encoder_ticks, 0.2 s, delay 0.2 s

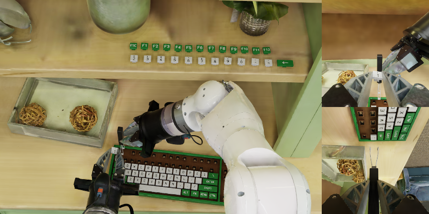R joints -159 91 96 -55 -48 15 -56, 571 61 155, 10 72 -68, -99 14 1, 15. L joints 74 -47 -32 -124 -42 8 57, 511 78 174, 99 -11 -11, -11 -99 0, 15. Camera 9 -17 1196, 53 -1 -85, 0 -100 2
242,3087,3138,1417,1500,2216,1409,15,2887,1516,1678,635,1571,2136,2694,15

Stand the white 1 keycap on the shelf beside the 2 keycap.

227,3094,3139,1427,1500,2220,1417,0,2854,1524,1638,573,1532,2195,2720,0
